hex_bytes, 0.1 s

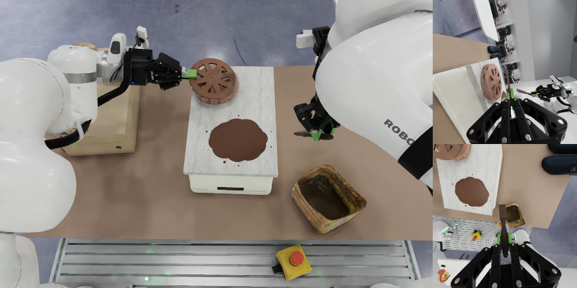R 180 532 307, 0 100 -6, 98 1 20, 20. L -92 643 551, 99 15 0, 15 -99 -8, 6. Camera 869, -4 88 47, 100 4 0

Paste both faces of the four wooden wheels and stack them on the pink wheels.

7F080D7FF7F47ED802FFE8167F37F87CC7E47C4FFF
